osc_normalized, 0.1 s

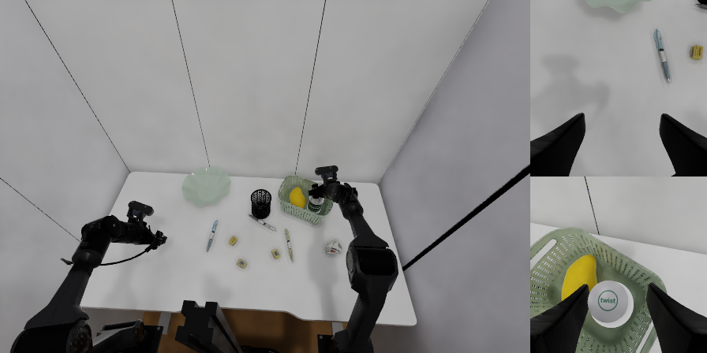R 528 -271 155, 66 13 -74, 21 -98 2, 59. L 276 302 182, 38 -17 -91, -31 -95 4, 73. Camera -83 -67 965, 63 2 -78, 5 -100 2

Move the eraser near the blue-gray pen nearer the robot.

[-0.090, 0.001, 0.063, -0.001, 0.015, 0.005, -0.21, 0.052, -0.155, -0.063, 0.022, 0.093, -0.071, -0.27]
